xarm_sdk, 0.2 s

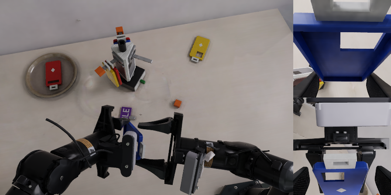R 201 5 285, 36 93 -2, 78 -29 55, 79. L 245 44 239, 35 -54 -77, -78 28 -56, 59. Camera 116 11 764, 37 -8 -92, -21 -98 0
right.set_servo_cartesian([200.5, 4.7, 284.6, 91.7, -56.3, 157.8])
right.set_gripper_position(678)
left.set_servo_cartesian([244.9, 44.4, 239.2, -144.0, -18.7, -123.0])
left.set_gripper_position(506)

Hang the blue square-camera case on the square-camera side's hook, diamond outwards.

right.set_servo_cartesian([204.5, 5.8, 278.9, 94.0, -55.9, 155.3])
right.set_gripper_position(683)
left.set_servo_cartesian([244.9, 44.4, 239.2, -144.0, -18.6, -122.9])
left.set_gripper_position(153)
